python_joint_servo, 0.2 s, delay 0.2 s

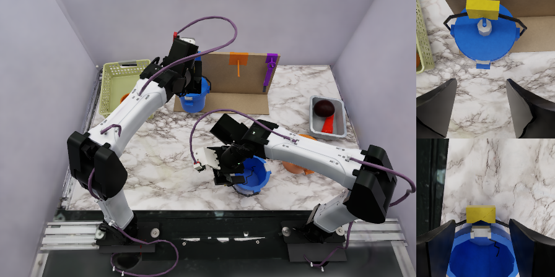R joints 54 92 72 -52 -20 -45, 165 -15 131, -12 44 -89, 98 22 -2, 70. L joints -29 103 100 -40 -18 -17, 438 114 249, 76 -5 -65, -7 -100 -1, 65. Camera -109 44 852, 49 -1 -87, -1 -100 0
right.servo_j([0.944, 1.598, 1.256, -0.908, -0.344, -0.787])
right.gripper.move(0.070)
left.servo_j([-0.511, 1.794, 1.745, -0.704, -0.319, -0.297])
left.gripper.move(0.065)

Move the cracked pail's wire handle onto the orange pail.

right.servo_j([0.945, 1.599, 1.214, -0.862, -0.345, -0.787])
left.gripper.move(0.066)
